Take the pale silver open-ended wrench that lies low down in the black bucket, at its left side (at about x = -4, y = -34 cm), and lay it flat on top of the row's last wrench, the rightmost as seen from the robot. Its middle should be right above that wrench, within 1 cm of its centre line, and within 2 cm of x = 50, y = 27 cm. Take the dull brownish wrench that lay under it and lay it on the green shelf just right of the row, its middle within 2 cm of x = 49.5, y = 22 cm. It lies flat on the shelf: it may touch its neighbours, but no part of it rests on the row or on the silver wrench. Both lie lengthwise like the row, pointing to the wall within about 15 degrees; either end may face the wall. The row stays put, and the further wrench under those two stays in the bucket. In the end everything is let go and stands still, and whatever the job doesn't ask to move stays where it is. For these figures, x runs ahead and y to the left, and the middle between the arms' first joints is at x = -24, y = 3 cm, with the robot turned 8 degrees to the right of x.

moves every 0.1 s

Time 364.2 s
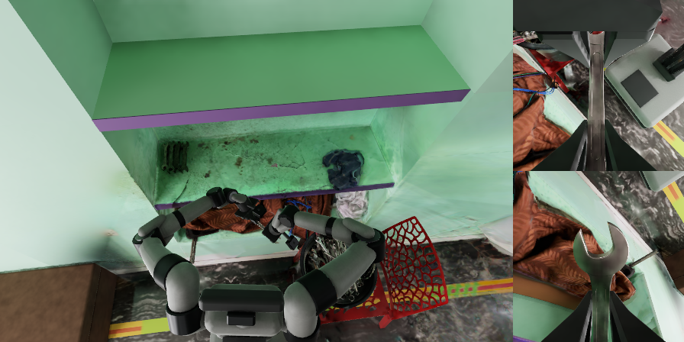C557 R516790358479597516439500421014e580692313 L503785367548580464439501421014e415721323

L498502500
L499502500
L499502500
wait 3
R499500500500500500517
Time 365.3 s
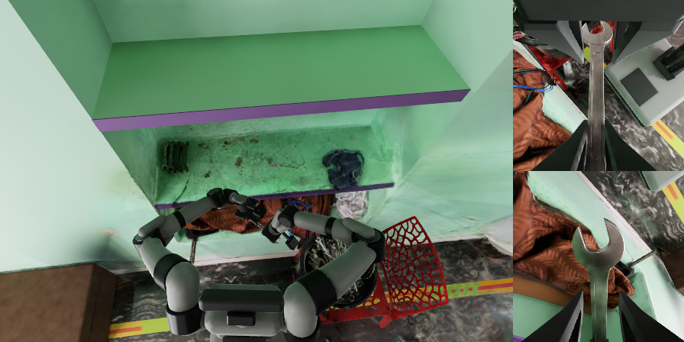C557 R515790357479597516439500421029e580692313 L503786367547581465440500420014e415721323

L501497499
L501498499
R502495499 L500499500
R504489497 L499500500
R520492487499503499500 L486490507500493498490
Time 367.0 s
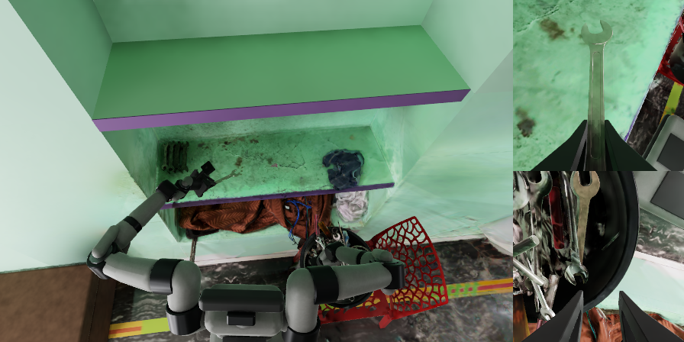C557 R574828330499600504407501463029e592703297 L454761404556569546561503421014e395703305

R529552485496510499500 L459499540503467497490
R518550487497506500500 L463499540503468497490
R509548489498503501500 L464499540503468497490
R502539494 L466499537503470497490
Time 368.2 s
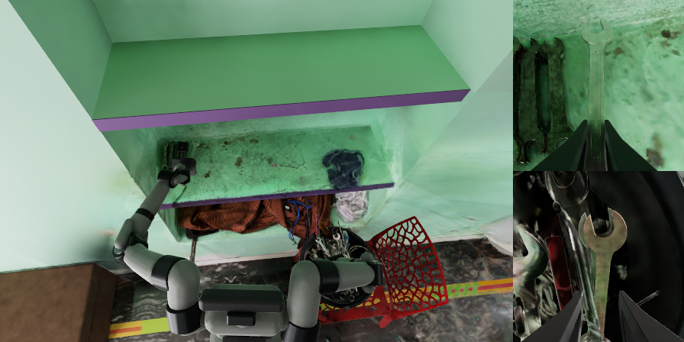C557 R582854326499600500404499471029e588724302 L426762432508562578600500490014e404716316

L499497502
L499496502
L499496502
L500497502
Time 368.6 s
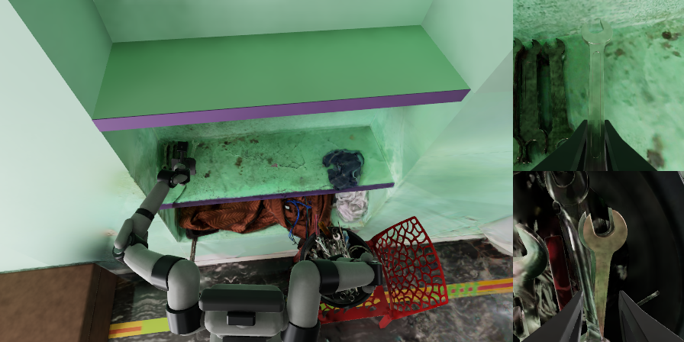C557 R582855326499600500404499471029e588724302 L426762432507562578600500491014e404716316

L500498501
hold
L500498501
hold
R500505500500501500500 L492506506500497501490
R499510501500502500500 L484513512500493501490
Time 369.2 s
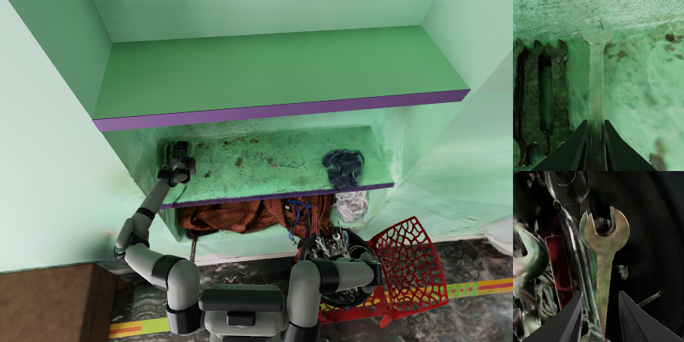C557 R582855326499600501404500471029e587725302 L425762433507562578600499492014e404717317

R498514500500503500500 L478521516500489500490
R496516499499503500500 L479524516500489500490
R497514498 L484525513499492500490
R496512498 L489524510499494500490
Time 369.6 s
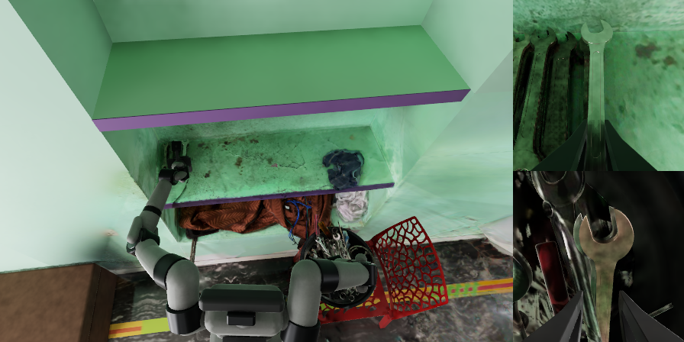C557 R582861327500600500403500474029e585730303 L415771440493562578600500509014e411721322

R498508498 L496518507
R499506499 L502514505
R499504500 L502511502
R500503500 L502508501
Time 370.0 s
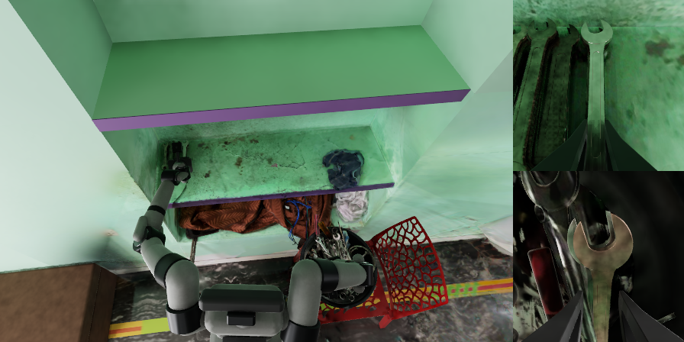C557 R582863326500600500403500474029e584733303 L414775442492562578599500510014e414723324

R500502500500501501471 L500505500
R500501500500501500471 L500504500
R500500500500500500484 L501503500
R500500499500500500487 L501502499
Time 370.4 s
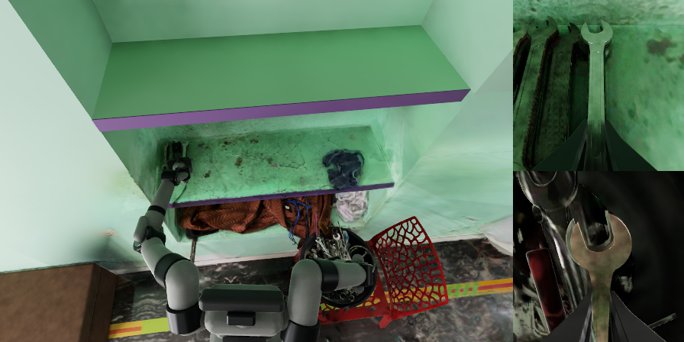C557 R582864326499600500403499475014e584733303 L414776442492562578599500511014e414723324

R500500499500500500487 L501502499
R500500499500500500487 L500503499
L501502500
hold
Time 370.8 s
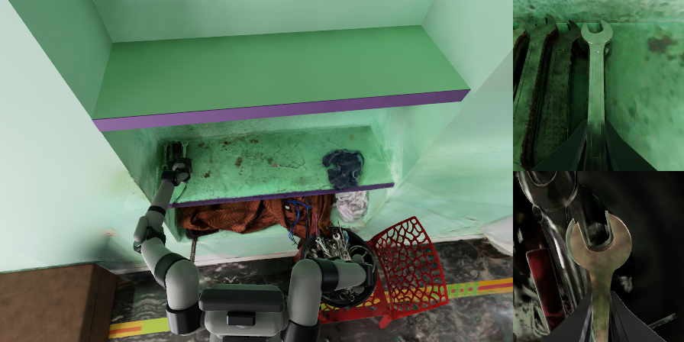C557 R582864326499600500403499475014e584733303 L414776442492562578599500510014e414724324

hold
hold
R500498501 L500501500500500500514
R500496501499500499490 L500501500500500500511
R499492499496498498490 L500494498500501500509
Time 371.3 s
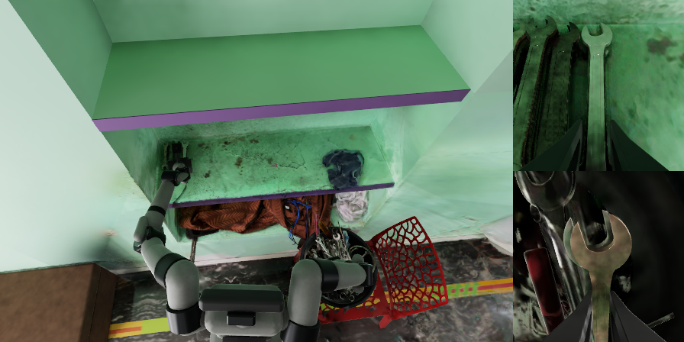C557 R581863326499600499403499474014e584733303 L414776442492562578600500510023e414723324

R500489496493496498490 L501488497
R502487494492495497490 L511482486499508500500
R501486491492494497490 L519481476498513501500
R500484488493493498490 L530484463497521501508
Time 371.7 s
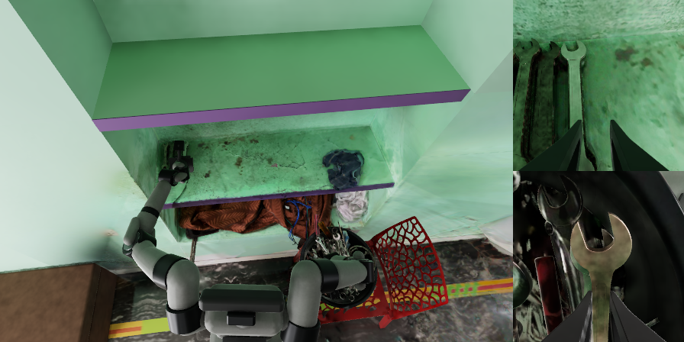C557 R581859322502599488405498468014e584729304 L422766438504560580600500495025e407719319

R503482487494492497490 L536490455496525501508
R508475489497493497490 L540497450495529502510
R507468491499494499490 L540499451495530502506
R503459499503495501490 L538499454496531503500
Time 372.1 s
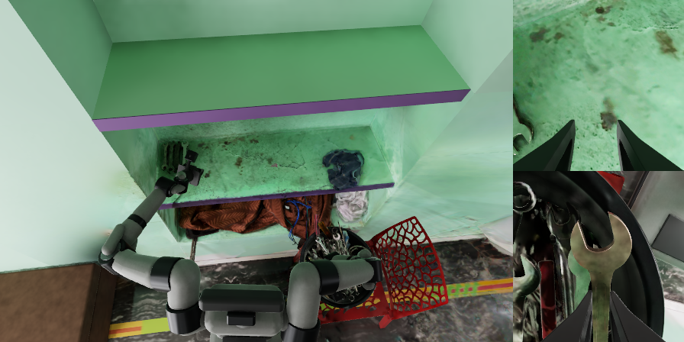C557 R581849316504599485409497459014e587720303 L440764419535564568589500454035e397710308

R500454505506496501490 L536499458497531504500
R489454515508495502490 L535498462498532504500
R479457522508494503490 L536497463498533504500
R468461528507492503490 L535499463497533504500
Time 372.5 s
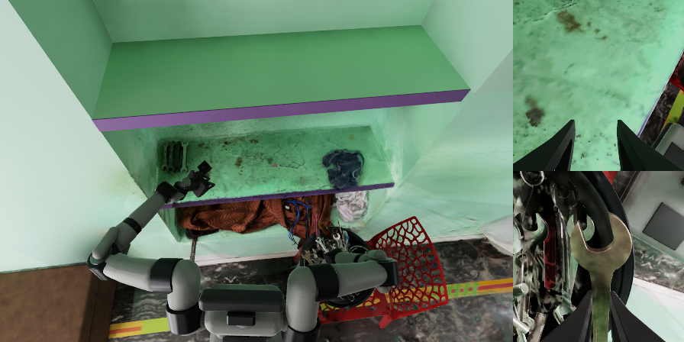C557 R576834319501600492411497454014e591706298 L453763404556568547563502423035e395705304

R460463530507491503490 L536499463497532504500
R457465530506490503490 L537498463498532504500
R455466529506490504490 L539499463498533504500
R455466529506491504490 L540504465498533504500
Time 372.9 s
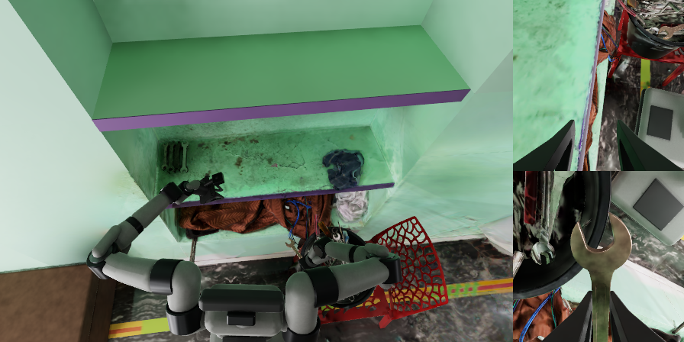C557 R557820331495600502419497441014e590699300 L468763388567574512516501401035e396703305

R454466529506491504490 L544507467498533503500
R453465531506491504490 L547515470499534503500
R452465531506490504490 L547520475500534503500
R452465530506490504490 L544525479500530503500
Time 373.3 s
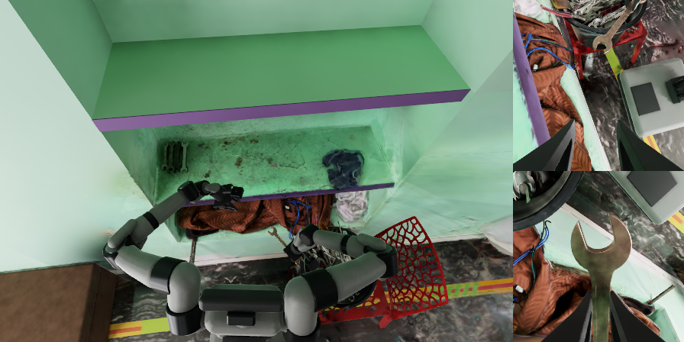C557 R539807343488599508427497432014e587695304 L485769376561577481469501405035e402710313

R453465529506491504490 L543525481500528503500
R456468527506491504490 L536521484500523502500
R459470524505491503490 L530516487500519502500
R466475518504493502490e485491514 L519511492500512501500
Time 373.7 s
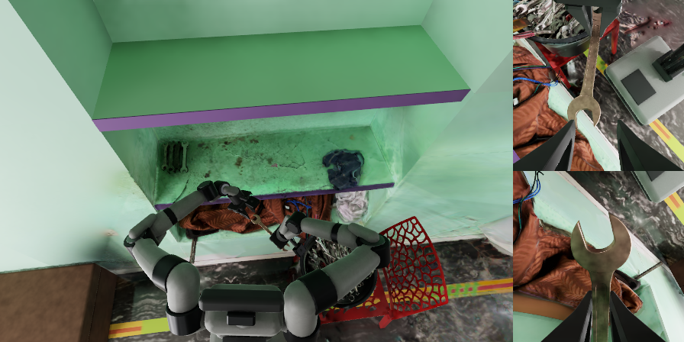C557 R522795353482597514435499424014e582692310 L497776370549580465441501419035e411717321

R471479515503494502490 L511509495500507501500
R482486511502496502490 L505504497500503500500
R490491507 L501504498
R496495504 L500503498
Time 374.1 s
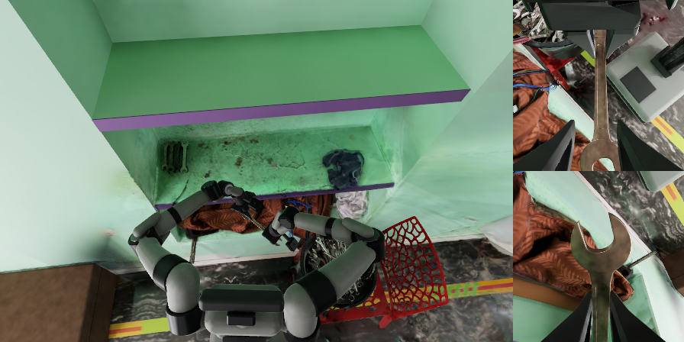C557 R515791356479597516439499421014e579691313 L499777370547580464438501422035e413718323

R499496504 L500503498
R499497501 L500503498
R500497501 L500503498
R500497502 L500503499
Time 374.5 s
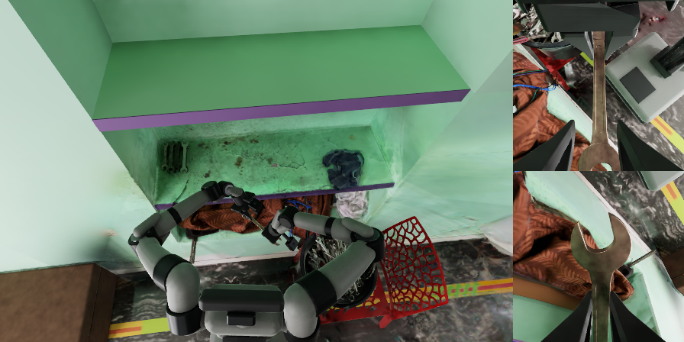C557 R515790357479596516439499421014e579691313 L499777369547580463438501422035e413718323

R500498502
R500498501
hold
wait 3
L503507497
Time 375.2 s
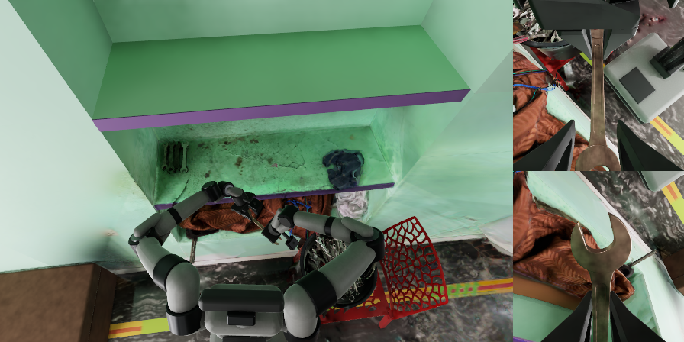C557 R515790357479597516439500421014e579691313 L499778370547580463438501421035e413718323

L505514495
L507519495
L507519497500498500500
L505513499
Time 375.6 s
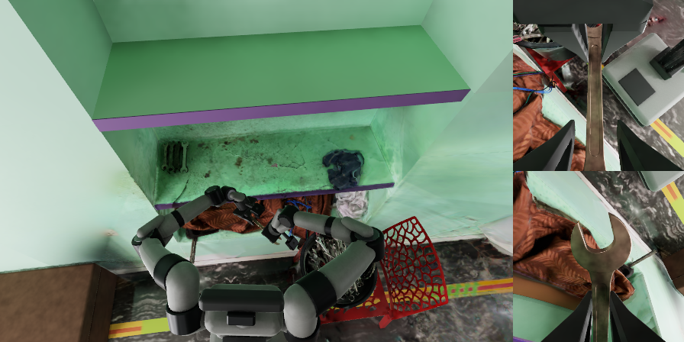C557 R515790357479597516439500421014e579691313 L501784367547580462438500422035e415722323

L503508499
L500504502501499500465
L500502503501499500465
L500501503501499500478
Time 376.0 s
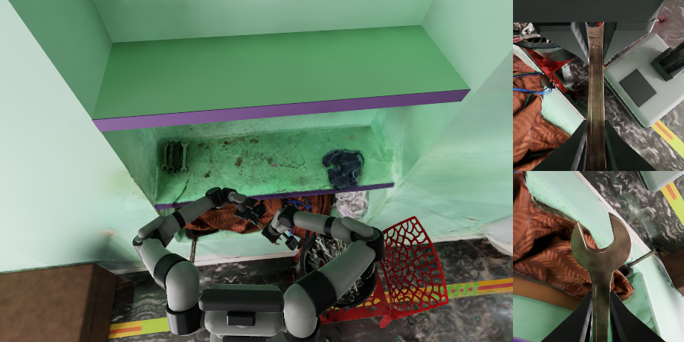C557 R515790357479597515439499421014e579690313 L502786366548580463438500421014e415723323

L499501502500499500487
L499501502500499500487
L499501502500499500487
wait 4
R500500501501500500517
R500500501501499500517
R500500500500499500515
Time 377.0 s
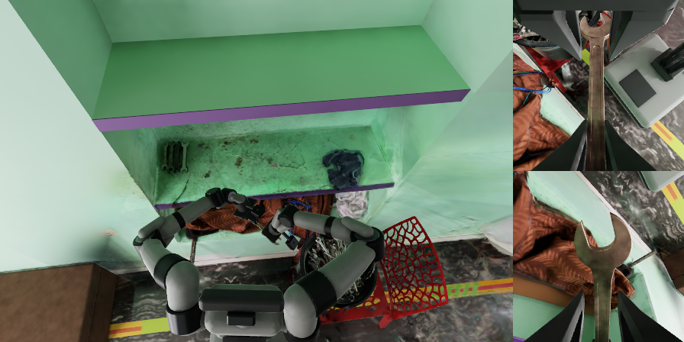C557 R515790357479597516439500421028e579690313 L502787367548579463439500421014e415723323

L502497500
L502497500
L501498499
hold
R502495498 L500499500
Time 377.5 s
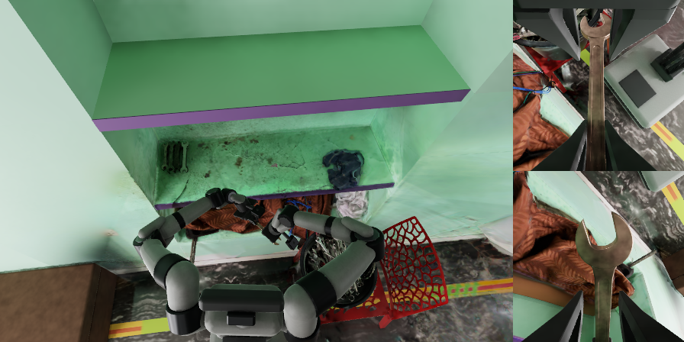C557 R515790357479597516439500420029e579690312 L502787367548579463439500421014e414723322

R504489496 L500499501
R518488489500500500508 L487490507500492499490
R532492483500501499508 L475480512500485498490
R542499479500502499512 L459467521499475498490
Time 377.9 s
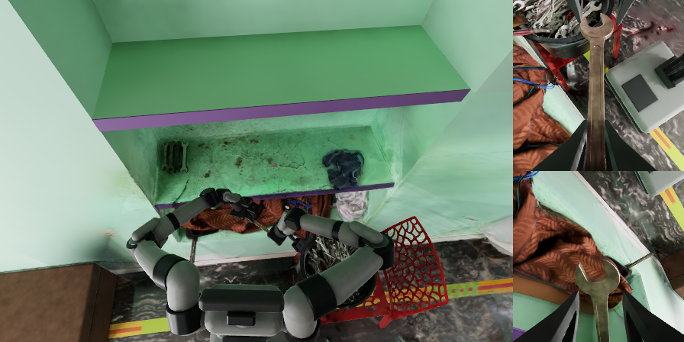C557 R523786353479597516440500420037e583686306 L497782369555578469451500413014e410719319

R541500480500501500508 L452459525499471498490
R533499483500501500510 L450457527500469497490
R527499487500501500506 L450460527500468497490
R516499491500500500505 L453472530500467497490
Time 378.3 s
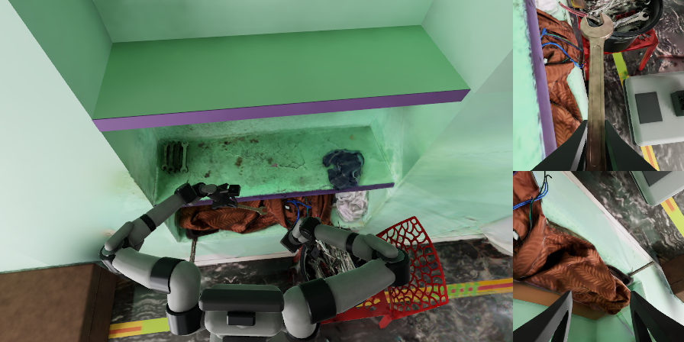C557 R535786346480597516439500421048e587682296 L478767381567575496493501400014e399708309

R511500494 L456481532501468497490
R504500497 L460492536502468497490
R501500498 L464498537502468496490
L464505538501468496490
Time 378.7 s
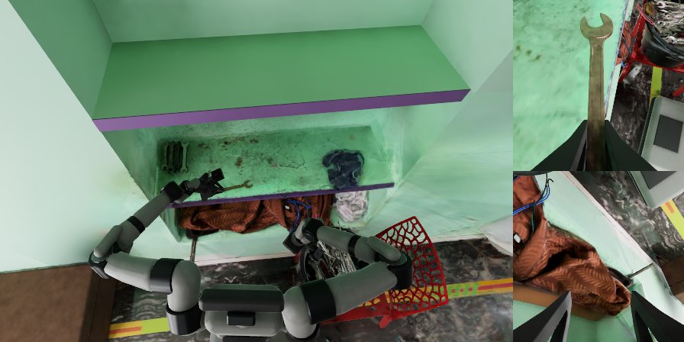C557 R537786345480597516439500421049e588682294 L464763396565571529537504407014e395705305

L462506540501468497490
L462504542502467497490
L467503540503468496490
L469503540503468495490
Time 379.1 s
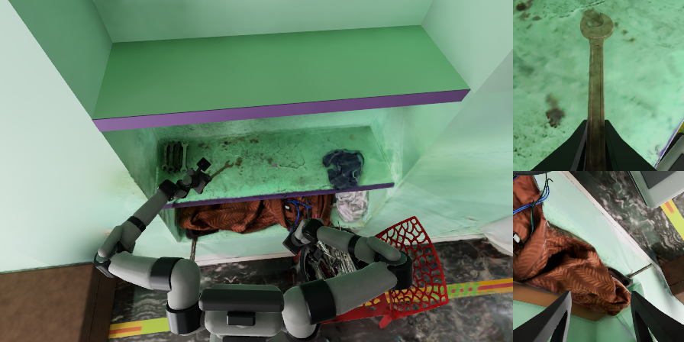C557 R537786345480597516439500420049e588682294 L450765411550568555571504430014e396709307

L467504540503468496490
L470504537502471496490
L474503534502473496490
L479501528502478496490
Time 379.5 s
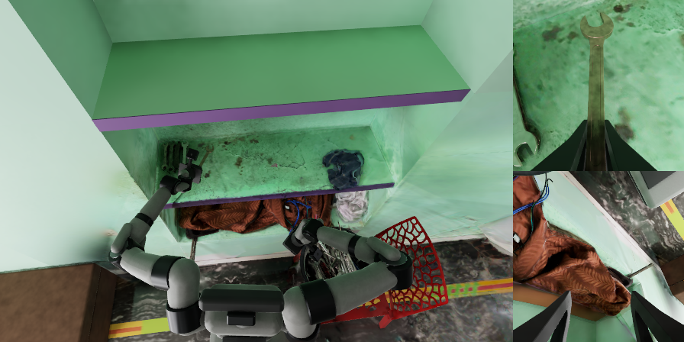C557 R537786345480597516439500420049e588682294 L436767426524563574594503467014e401718313

L485501523502483496490
L491501515501489497490
Re497496501 L494499510501493498490
Re497495501 L498497506501497499490
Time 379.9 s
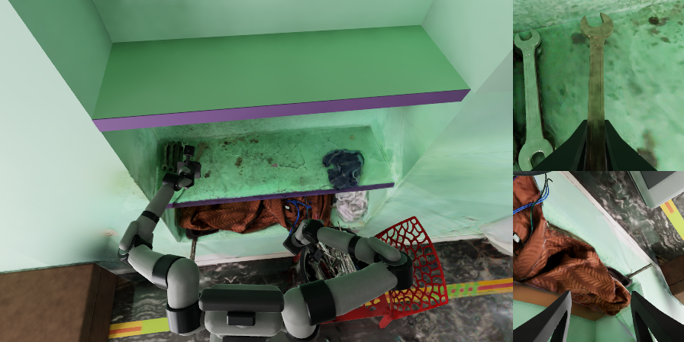C557 R537786344480597516440500420049e588681294 L431768433512562577599501484014e405722316

L499497504
R500499503 L500496502
L499496502
L499496502
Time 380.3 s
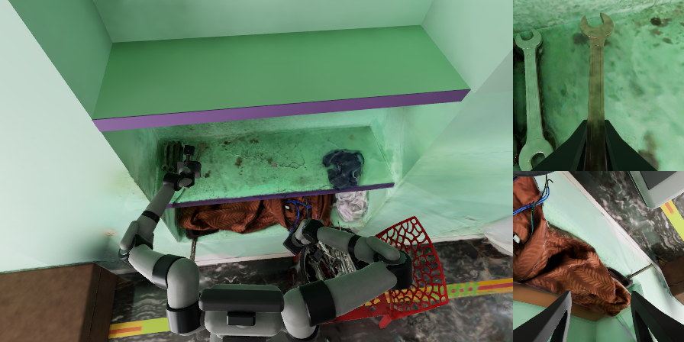C557 R537786345480597516440500420049e587681294 L431768433511562577599501485014e406722317

L499496502
L500496502
L500497502
L500498501
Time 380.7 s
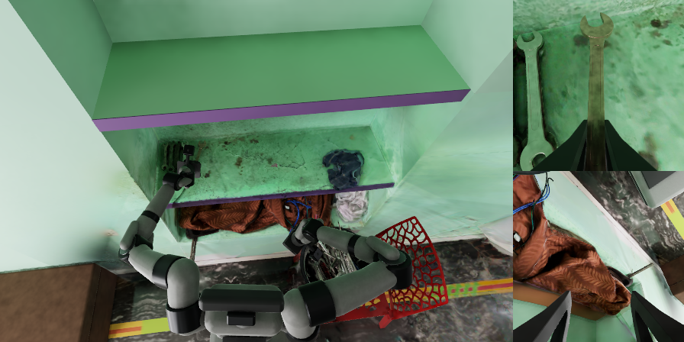C557 R537786345480597516440501420049e587680294 L431768433511562578599501485014e406722317

L501498501
hold
hold
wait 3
L494507509499492499490
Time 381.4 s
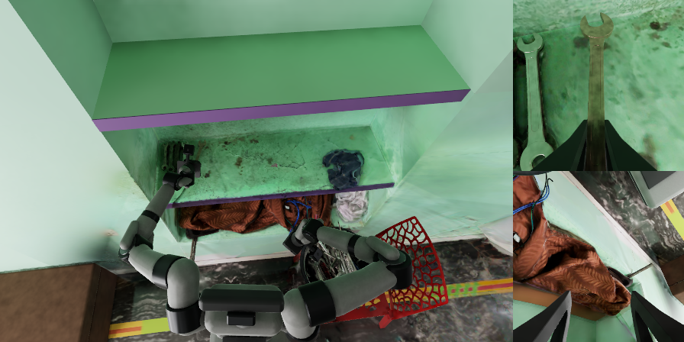C557 R537786345480597516440500420049e587680294 L430768434510562578599501487014e407723318

L488515518499484499490
L489521520498483500490
L496521517499486500490
L499519509499491501490e543559506
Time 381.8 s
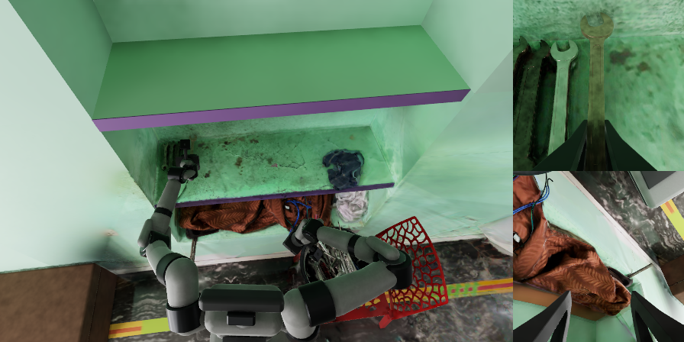C557 R537786345480597516440500420049e587680294 L424769443493561579600501508014e417732324

L505527500498496499490e530540500
L507528498
L501516497
L497500500
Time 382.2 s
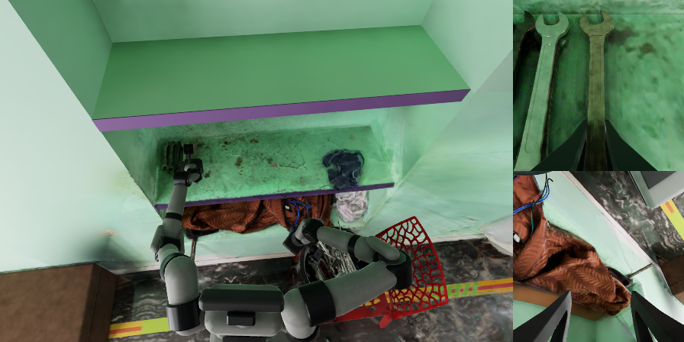C557 R537786345480597516440500420049e587680294 L426779442493563577600499509014e425742324

Le503504499
Le503504499
hold
L505503498
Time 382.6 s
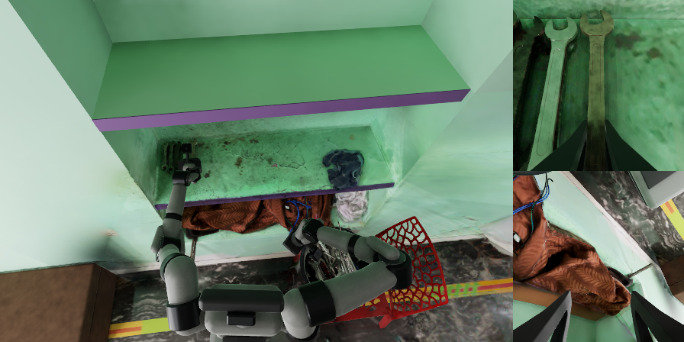C557 R537786345480597516440500420049e587680294 L424778443492562578599500510014e425742324

L502502499
hold
hold
hold
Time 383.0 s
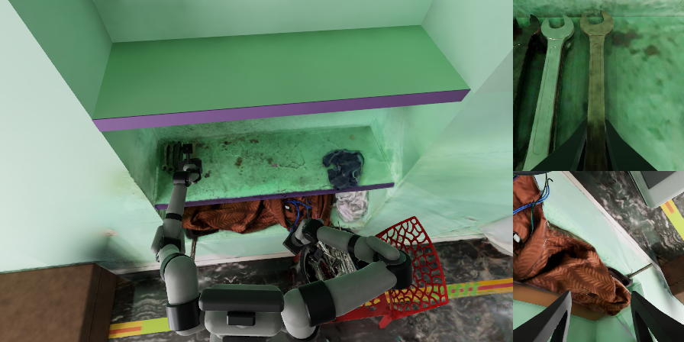C557 R537786345480597516440500420049e587680294 L425778442492563578600500509014e425742323

hold
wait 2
L500500500500500500514
L500500500500500500511
L500500500500500500509
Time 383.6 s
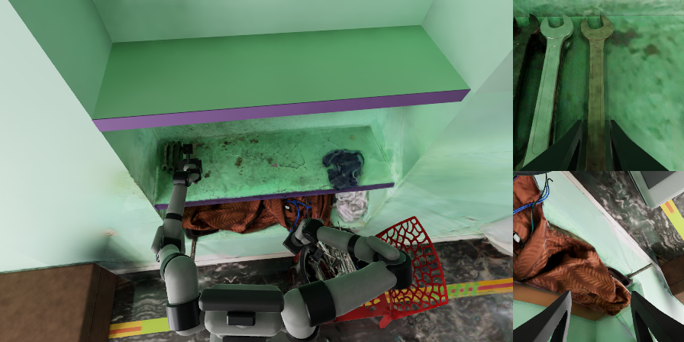C557 R537786345480597516440500420049e587680294 L425778442492563578600501509023e425742323

hold
hold
hold
L500493498500501500500
L501487497500503500500
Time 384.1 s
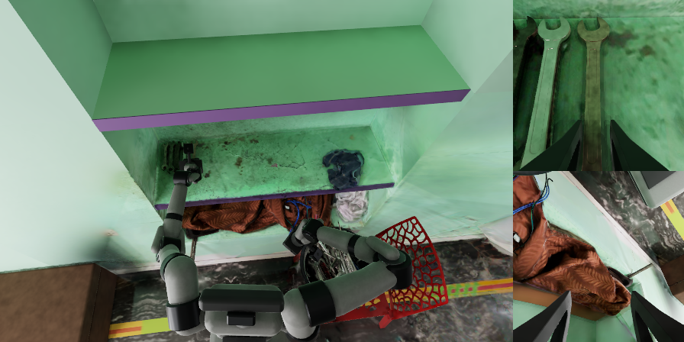C557 R537786345480597516440500420049e587680294 L426776442494562578600501508023e424743323

L501479485500509500509
L498476472498514500509e475509477
L497477463498517500519e470510470
L497489459497517501514
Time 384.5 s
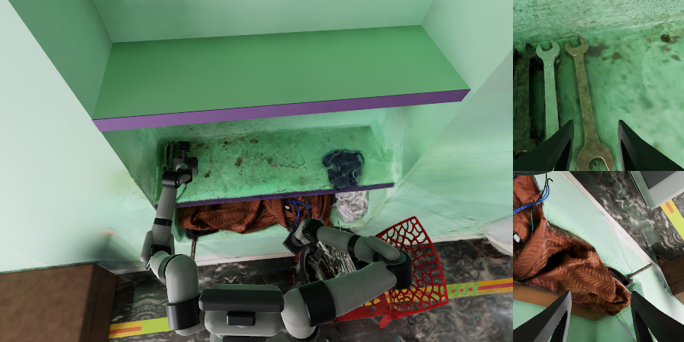C557 R537786345480597516440500420049e587680294 L428763433510561578599500487040e416744316

L498500467497513501513
L496501478497508501506
L495500490499503500500
L499501495
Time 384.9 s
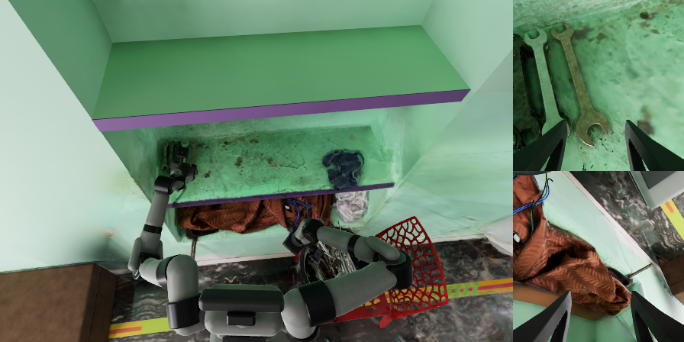C557 R537786345480597516440500420049e587680294 L427763426517563575597501477049e408743310

L499503498
L500503498
hold
hold
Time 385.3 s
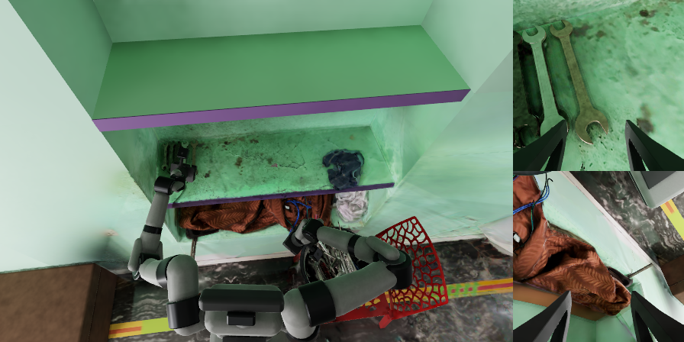C557 R537786345480597516440500420049e587680294 L428764425518564575597500476049e408743309

hold
hold
hold
hold
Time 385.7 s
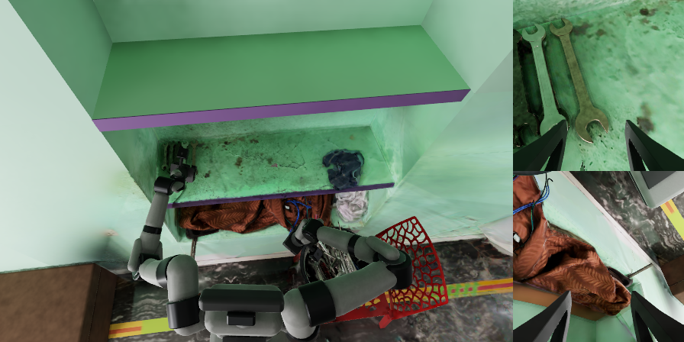C557 R537786345480597516440500420049e587680294 L427764425518564575597500477049e408743309

hold
hold
hold
hold
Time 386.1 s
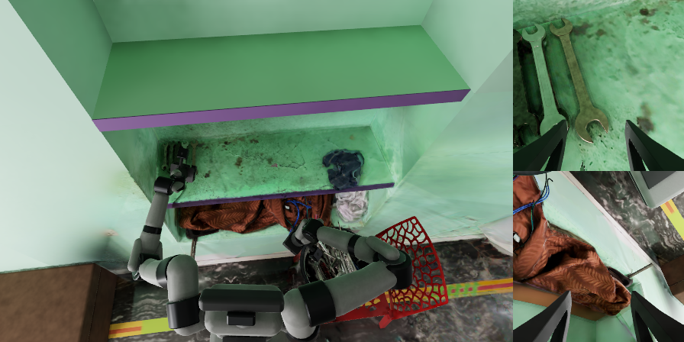C557 R537786345480597516440500420049e587680294 L427764425518564575597500477049e408743309

hold
hold
hold
hold
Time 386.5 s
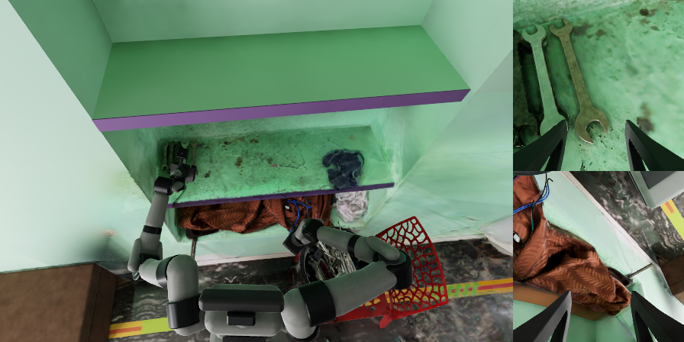C557 R537786345480597516440500420049e587680294 L427764425518564575597500476049e408743309

done
